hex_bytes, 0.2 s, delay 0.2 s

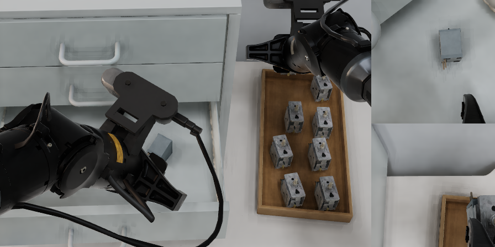R 171 653 620, -1 78 63, 100 0 1, 25. L -44 585 371, 29 85 45, 82 3 -58, 32. Camera 765, 1 80 60, 100 -1 0

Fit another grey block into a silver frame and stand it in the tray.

8037FE7F8800800800FFF8047EA856800800800AA4
